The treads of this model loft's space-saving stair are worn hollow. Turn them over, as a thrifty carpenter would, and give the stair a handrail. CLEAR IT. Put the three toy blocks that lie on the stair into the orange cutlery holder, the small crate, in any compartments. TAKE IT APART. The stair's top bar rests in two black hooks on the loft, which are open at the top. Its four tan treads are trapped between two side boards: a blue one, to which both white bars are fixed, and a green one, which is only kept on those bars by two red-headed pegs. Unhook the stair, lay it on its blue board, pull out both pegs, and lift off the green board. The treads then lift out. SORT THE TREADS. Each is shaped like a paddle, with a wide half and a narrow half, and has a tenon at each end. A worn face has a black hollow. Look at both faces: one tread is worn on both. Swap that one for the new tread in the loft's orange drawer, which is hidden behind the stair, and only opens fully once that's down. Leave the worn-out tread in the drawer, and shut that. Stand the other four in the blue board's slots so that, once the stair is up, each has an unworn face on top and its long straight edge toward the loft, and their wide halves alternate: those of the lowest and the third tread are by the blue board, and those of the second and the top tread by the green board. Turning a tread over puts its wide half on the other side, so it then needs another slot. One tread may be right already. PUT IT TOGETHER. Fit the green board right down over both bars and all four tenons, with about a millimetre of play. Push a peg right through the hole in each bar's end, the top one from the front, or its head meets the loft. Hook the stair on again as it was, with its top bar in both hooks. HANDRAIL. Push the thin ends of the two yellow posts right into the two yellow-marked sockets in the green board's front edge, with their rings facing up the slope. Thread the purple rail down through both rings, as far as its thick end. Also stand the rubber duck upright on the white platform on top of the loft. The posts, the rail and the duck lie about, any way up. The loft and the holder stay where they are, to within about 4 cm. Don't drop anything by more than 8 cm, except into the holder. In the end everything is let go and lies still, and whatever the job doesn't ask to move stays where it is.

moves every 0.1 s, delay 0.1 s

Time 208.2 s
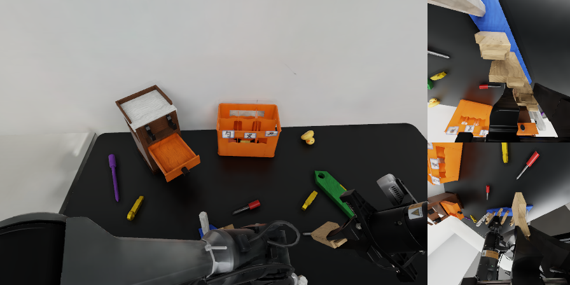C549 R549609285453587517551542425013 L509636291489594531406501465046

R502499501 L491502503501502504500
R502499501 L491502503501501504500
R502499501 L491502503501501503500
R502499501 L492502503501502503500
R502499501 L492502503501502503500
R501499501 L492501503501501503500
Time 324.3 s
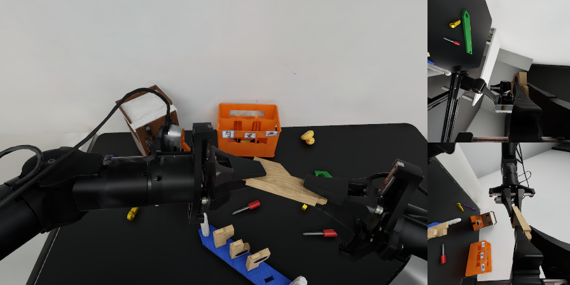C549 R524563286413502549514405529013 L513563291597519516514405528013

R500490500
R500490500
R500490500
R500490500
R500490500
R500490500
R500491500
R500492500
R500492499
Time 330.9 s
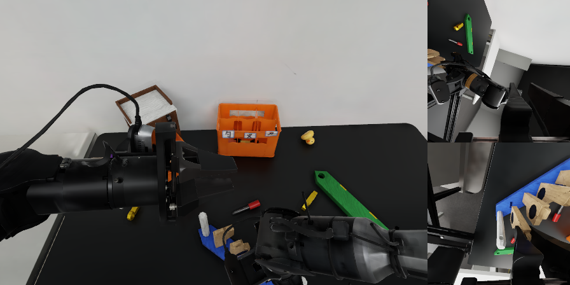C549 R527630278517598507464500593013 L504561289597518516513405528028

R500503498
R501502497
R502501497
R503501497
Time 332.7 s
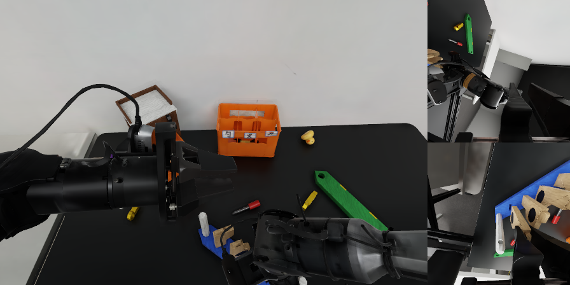C549 R526631278516598507464499593013 L504561289597518516513405528028

R504504497
R504503497
R504502497
R504502497
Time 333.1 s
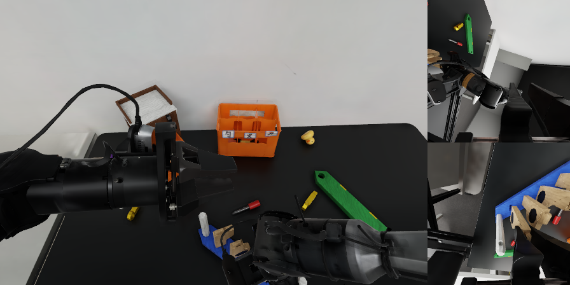C549 R526631278516598507464500593013 L504561289597518516513405528028

R504502497
R504502497
R503502498
R502501499
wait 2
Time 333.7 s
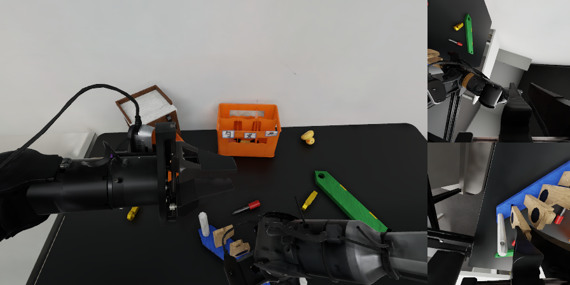C549 R527632277517598506465500594013 L504561289597518516513405528028

R500501500500501500500
R500502500
R500504500
R500506500499501501500
R500506500
R500506500
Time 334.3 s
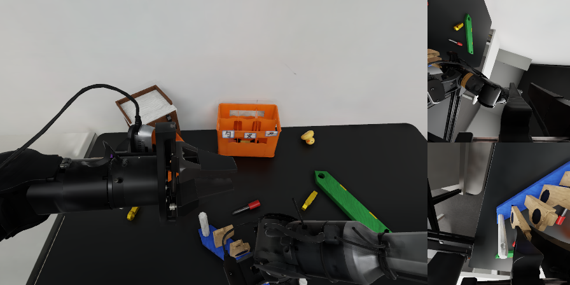C549 R527633277516598506465500594013 L504561289597518516513405528028

R500506501
R501506501
R501504502
R501504502
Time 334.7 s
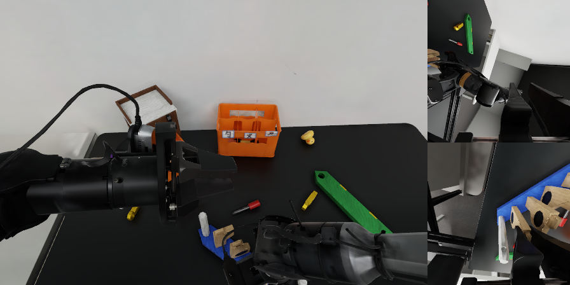C549 R526634277516599505465501594013 L504561289597518516513405528028

R501504502
R501504502
R501504502
R501504501
R500503501
R500503500
R500503500
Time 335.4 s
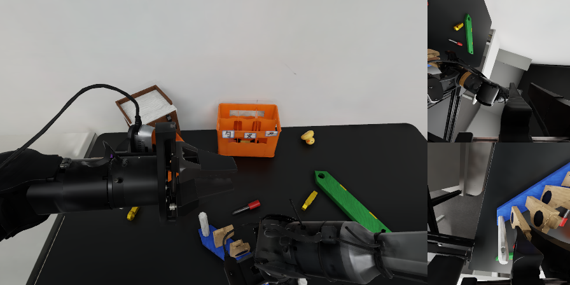C549 R527635277516599505466501594013 L504561289597518516513405528028

R500502500
R500502500
R500502500
R500503500
R500503500
R500502500
R500502500
R500503500
R500504500
R501507500
R501509500501499499500
R500509500
R501505500
hold
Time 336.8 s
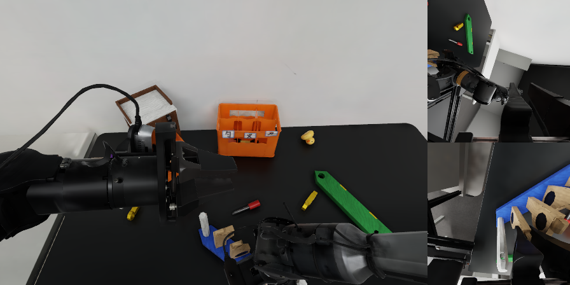C549 R527637277516599505466501594013 L504561289597518516513405528028

hold
hold
hold
hold
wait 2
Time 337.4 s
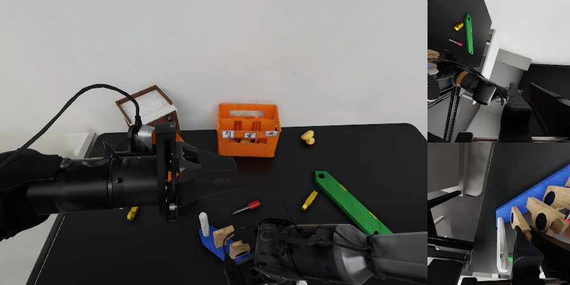C549 R527637277516599505466500594013 L504561289597518516513405528028

hold
hold
R501501500500499500516
R501501500500499500516
R500499500500500500510
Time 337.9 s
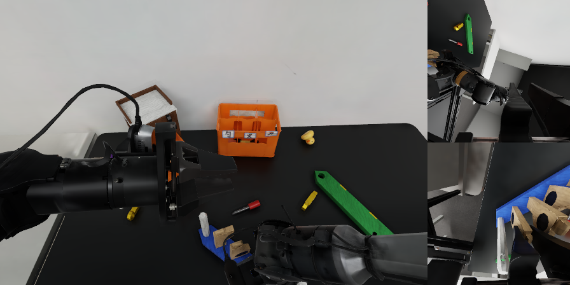C549 R527638277517598506465501594023 L504561289597518516513405528028

R497495501
R497494501
R497494501
R496489501 L502504507499497501500
R495485501 L503508513499495502500
R494478500 L504517525498489504500
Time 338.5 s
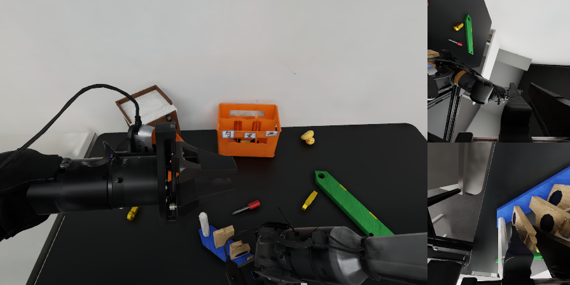C549 R528639277517598505465501594028 L504561290597518517513405528028

R492471500 L506525535497485505500
R492470500 L505525534497485505500
R492473499 L504527535497484506500
R493477498 L503529535497484507500
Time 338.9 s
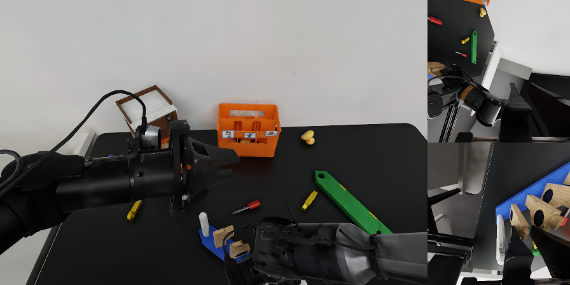C549 R527635277518598506466500594028 L505568298592524529515406531028

R494479498 L502528532497485507500
R494482498 L499532531497484509500
R494485498 L498535530497483510500
R494487498 L498532525497486509500
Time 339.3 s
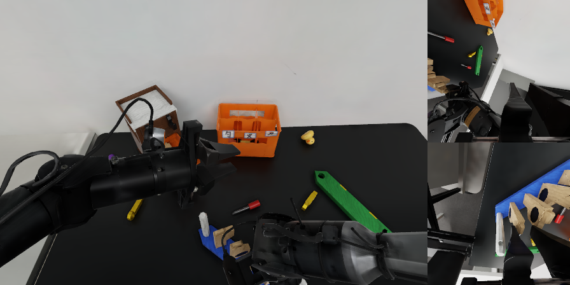C549 R527632278518598507465500594028 L505577308584532543517408536028

R494488498499500503500 L495535524497485511500
R494488498499500503500 L493538523498485513500
R496490498 L493532518498487511500
R497492498 L490534517499486513500
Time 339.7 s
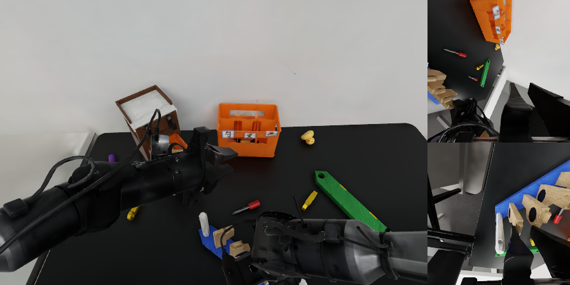C549 R526631277517598507465500594028 L504587314573543553522411540028

R497492498 L487537517499485515500
R497492498 L490530512499489512500
R497492498 L486531512499488514500
R497492498 L484533511500487516500
